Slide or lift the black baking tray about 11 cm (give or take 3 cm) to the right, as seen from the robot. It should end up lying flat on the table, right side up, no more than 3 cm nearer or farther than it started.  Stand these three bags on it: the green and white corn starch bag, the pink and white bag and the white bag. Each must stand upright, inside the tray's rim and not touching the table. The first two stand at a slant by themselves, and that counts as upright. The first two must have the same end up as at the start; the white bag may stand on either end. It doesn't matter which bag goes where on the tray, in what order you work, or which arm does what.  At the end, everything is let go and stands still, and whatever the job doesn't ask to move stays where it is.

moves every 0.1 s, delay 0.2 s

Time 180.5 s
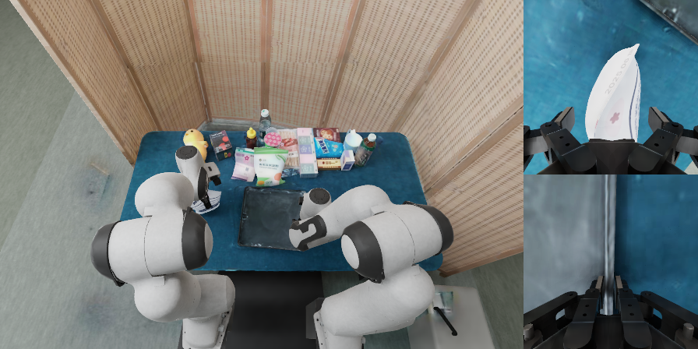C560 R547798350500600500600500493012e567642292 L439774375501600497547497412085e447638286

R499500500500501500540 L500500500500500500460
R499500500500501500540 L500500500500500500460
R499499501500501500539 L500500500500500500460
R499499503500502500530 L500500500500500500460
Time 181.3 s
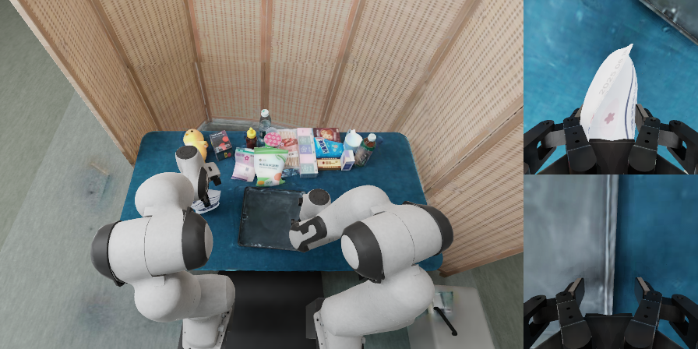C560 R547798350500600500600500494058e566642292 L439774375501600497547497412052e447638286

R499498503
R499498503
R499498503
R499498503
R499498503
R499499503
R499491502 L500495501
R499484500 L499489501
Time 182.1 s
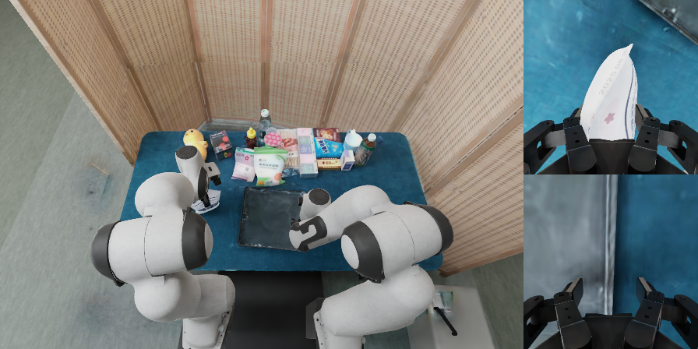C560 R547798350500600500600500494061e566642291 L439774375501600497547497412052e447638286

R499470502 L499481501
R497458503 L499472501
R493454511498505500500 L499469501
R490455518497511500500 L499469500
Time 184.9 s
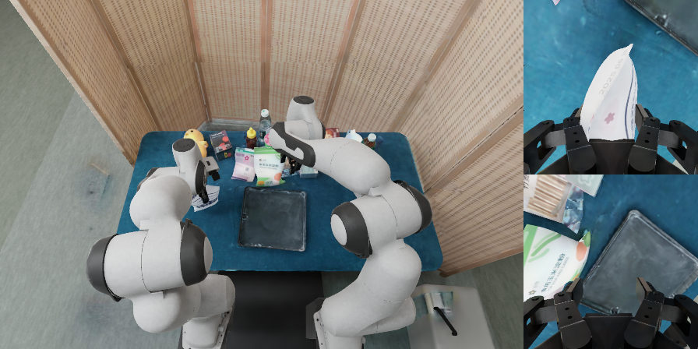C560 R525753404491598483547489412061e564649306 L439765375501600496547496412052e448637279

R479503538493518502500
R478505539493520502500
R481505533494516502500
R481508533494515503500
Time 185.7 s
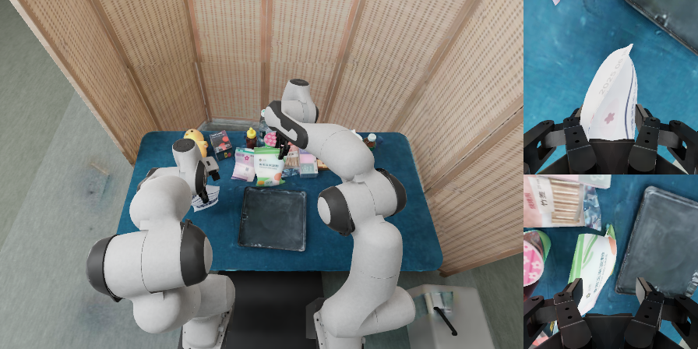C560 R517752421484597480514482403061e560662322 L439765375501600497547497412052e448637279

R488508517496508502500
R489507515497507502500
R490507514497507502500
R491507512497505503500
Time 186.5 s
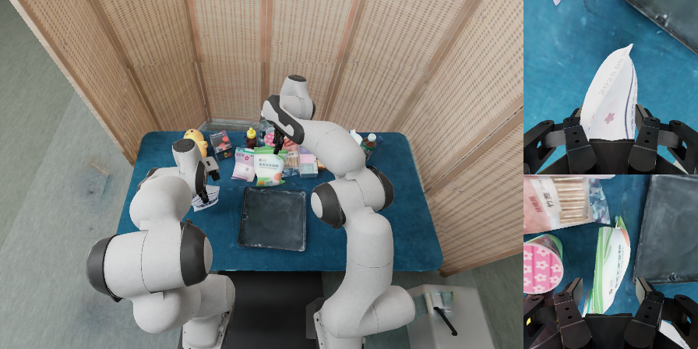C560 R514755429481596479500479402061e559670329 L439765375501600497547497412052e448637279

R493505506498502502500
R494504504498501502500
R495503503498501502500
R496503503498501502500
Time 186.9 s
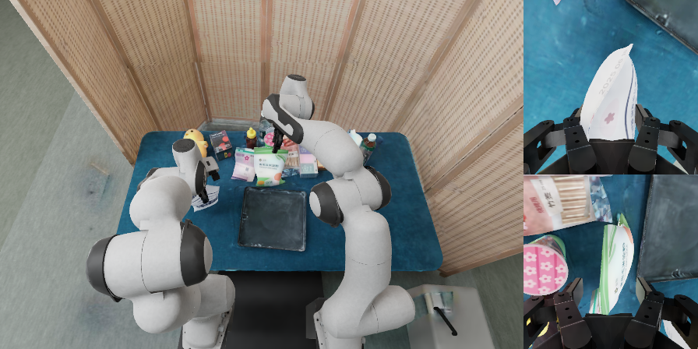C560 R513756431480596479497478402061e558673330 L439765375501600497547497412052e448637279

R496503503
R496503502
R496504502498500502500
R496504502498500502500
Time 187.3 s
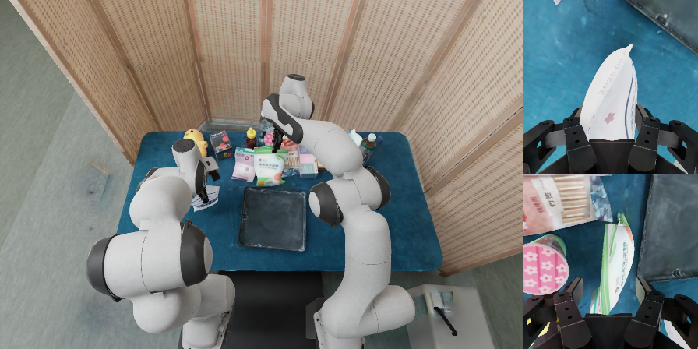C560 R513755431480596479497478403061e558673331 L439765375501600497547497412052e448637279

R496504502
R496504502
R496504502
R496503502
R496503502
R497503502
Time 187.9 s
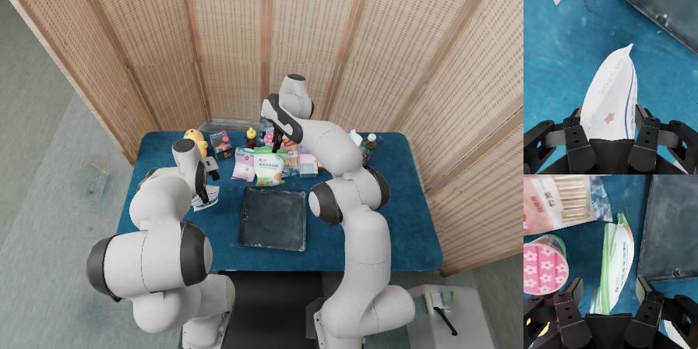C560 R513756431481596479497478403061e558673331 L439765375501600497547497412052e448637279

R497503502
R498502501
R498502501
R498502501
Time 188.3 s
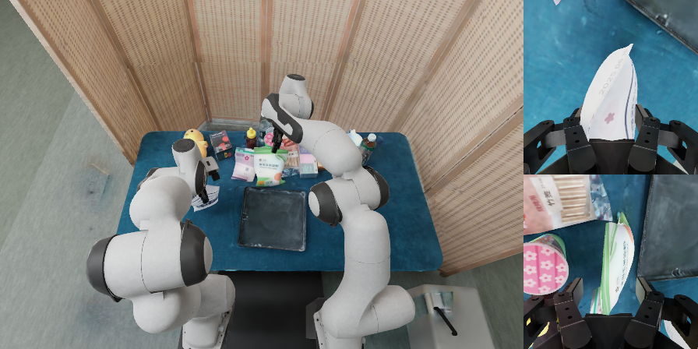C560 R513756431480596478497477403061e558674331 L439765375501600497547497412052e448637279

R496508499 L506496499500497500490
R495514497 L511492498500494500490
R493525494 L525486495500488500490
R491534492 L537480492500482500490
R492530493 L535481491500485500490
R493530492 L542484486500483499490
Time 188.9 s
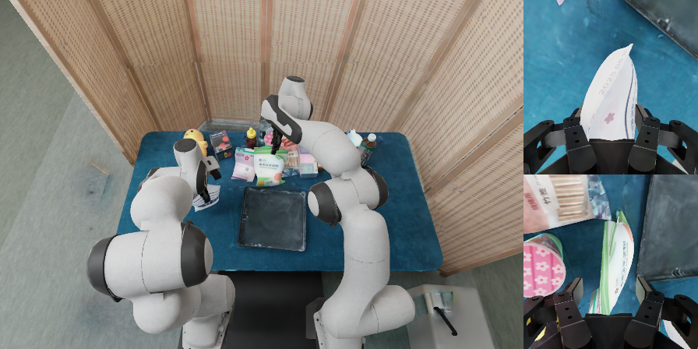C560 R512759430480595477497476403061e557675332 L441765376500600497552498415052e448637278

R494527492 L545488483500481499490
R495523493 L545492481499481498490
R496520493 L549494480499480498490
R496517494 L550494480498479498490
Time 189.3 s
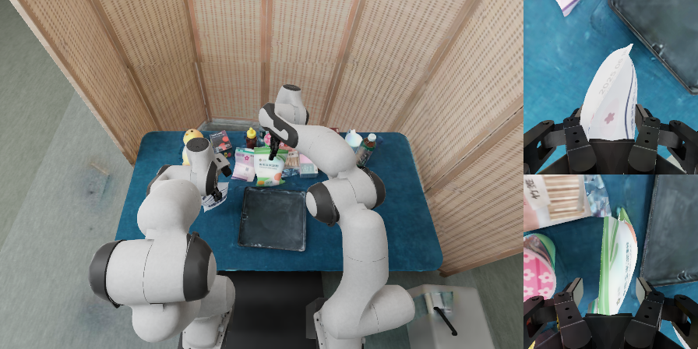C560 R510767429480595476497475403061e556676332 L451762375499600499565500424052e450637274

R497514495 L547494482499480499490
R497510496 L548494482499480499490
R498507497 L550494482499479499490
R498505498 L546494483499480499490
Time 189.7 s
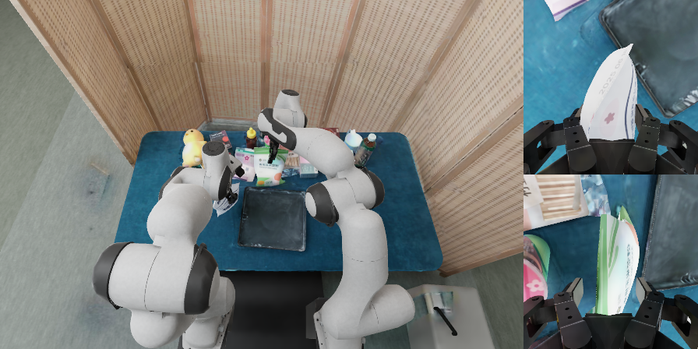C560 R509771427480595476496475403061e556676332 L462761372500600499576499435052e452637271

R498503498 L548496482499479499490
R499502498 L548497482499477499490
R499501498 L538497485499482498490
R499501498 L534504487499485498490
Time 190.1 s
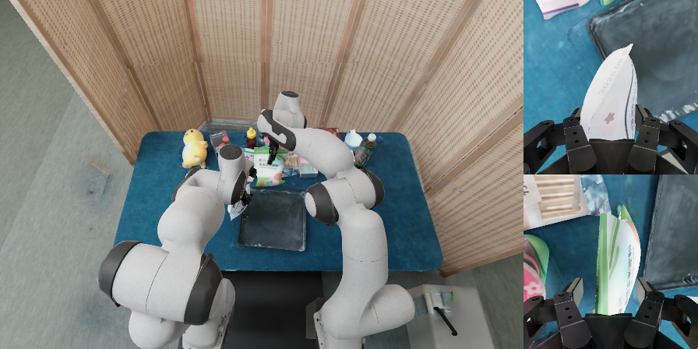C560 R508773427480595477496475403061e556676332 L475761369500600500587500450052e454637270

R499501498 L529509490499488498490
R499501498 L522509493499491498490
R500500497 L519515494499494498490
R500499497 L516518496499496498490
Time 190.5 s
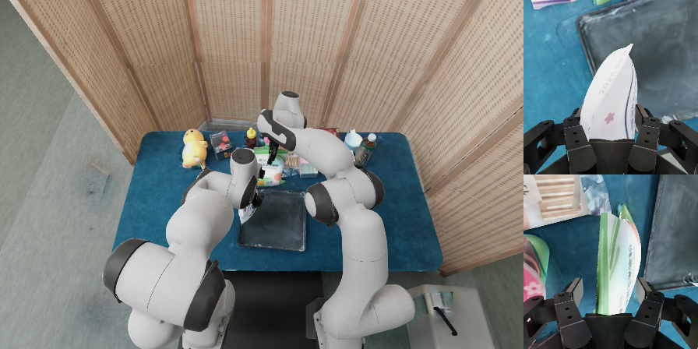C560 R508773427479595477496476403061e556676332 L486763365500600499593500464052e456637269

R500498497 L513517497499497498490
R500497498 L511516497499497498490
R500496498 L509515498
R500496498 L508513498
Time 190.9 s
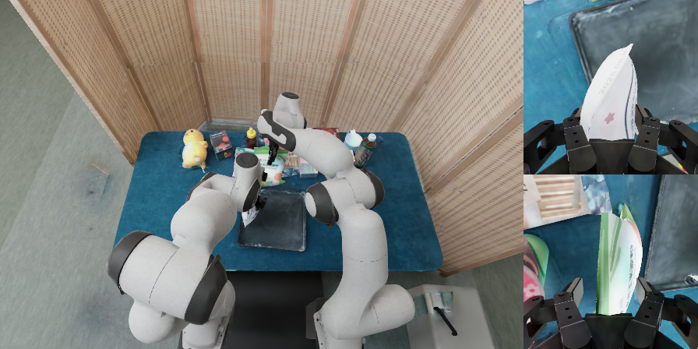C560 R508774427479595477496476403061e556676332 L488767364500600499594499466052e456637273

R500496498 L507510498
R500496498 L507509498
R501497498 L507509498
R501498498 L506510499
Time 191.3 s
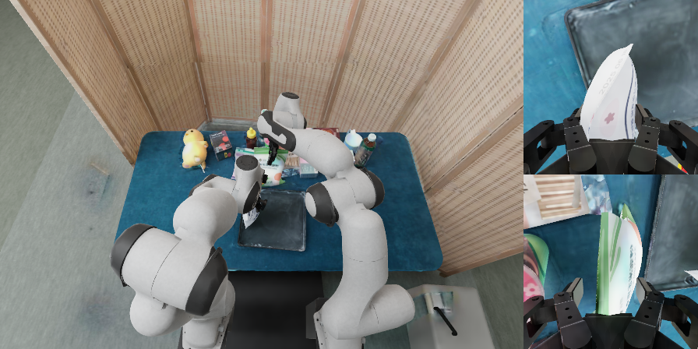C560 R508774427479595477496476403061e556676332 L488770364501600499594499467052e457637276

R501499499 L506510498
L505507499
L505505499
L504502499
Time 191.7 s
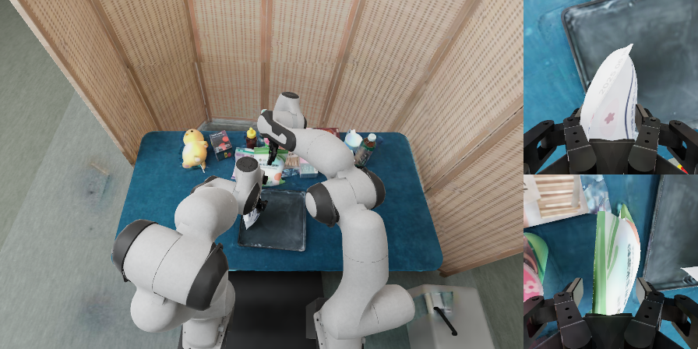C560 R508773427479595477497476403061e556676332 L489772364502600499594498467052e457637278

L504501499
L504501499
L504501499
L504501499
L504501499
L504501499
L504501499
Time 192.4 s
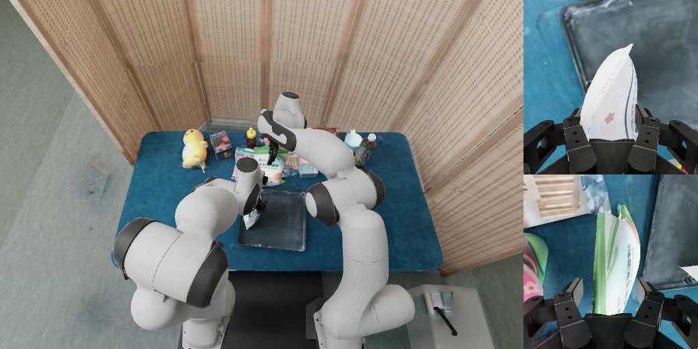C560 R508773427479595477497476403061e556676332 L489773364502600498594498467052e457637279

L503501499
L501500500
hold
hold
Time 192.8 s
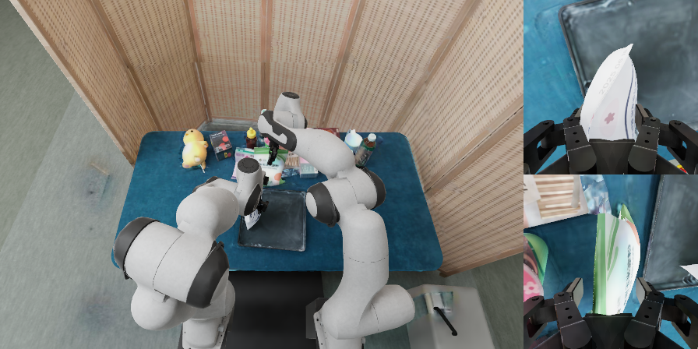C560 R508773427479595477497476403061e556676332 L490773364502600498595498468052e457637279

hold
R500500500500500500460 L500500501500500500524
R500500500500500500460 L500500501500500500524
R500500500500500500460 L500500501500500500524
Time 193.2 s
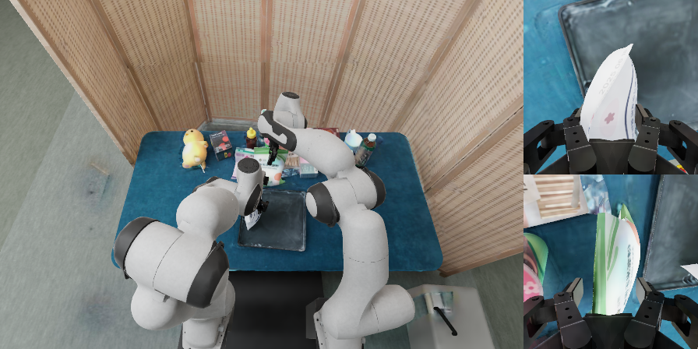C560 R508773427479595477497476403061e556676332 L490774364502600498595498469052e457637279

R500500500500500500460 L500500500500500500518
R500500500500500500461 L499500499500500500510
R500500500500500500471
R500500499500500500481 L499501498
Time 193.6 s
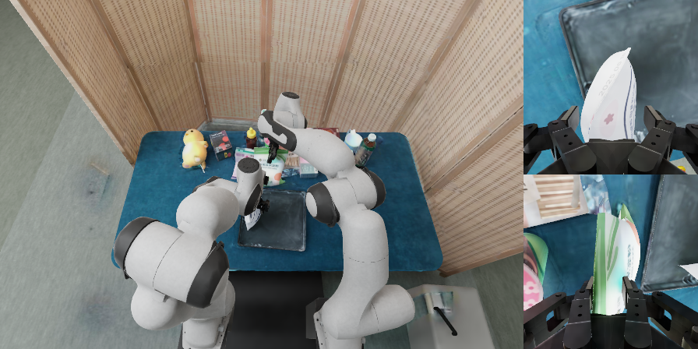C560 R508773427479595477497476403029e556676332 L490773364502600499595498469075e457637279

R500500499500500500487 L499501498
R500500499500500500488 L499501498
R500500499500500500488 L499501498
L499501498
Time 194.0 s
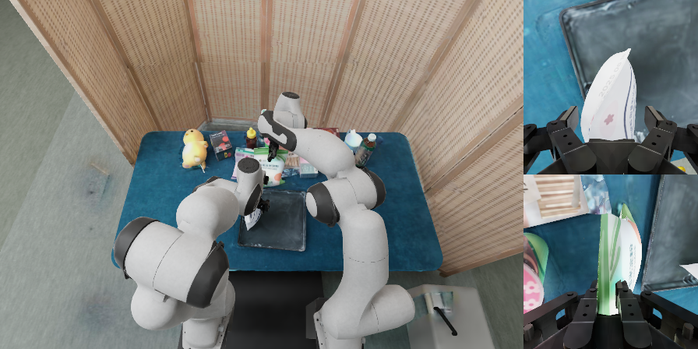C560 R508773427479595478497476403012e556675332 L490773364502600499595498469076e457637279

L499501498
L499501498
L499501498
R500493500 L499493498
R500486501 L499486498
R500474502 L499468498
R500463503 L498452498
R500460503 L497443501
R500462503 L496441503
